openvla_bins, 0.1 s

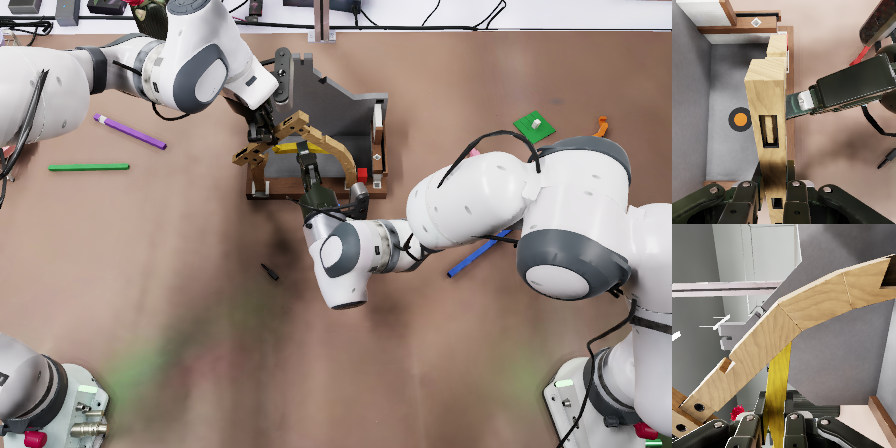R -70 -153 1153, -27 -87 42, -1 44 90, 16. L -131 -179 1117, 25 44 86, 0 89 -45, 19. Camera 1147, 1 -45 -89

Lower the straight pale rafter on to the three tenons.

128 128 128 128 128 128 1 129 129 129 127 128 130 0
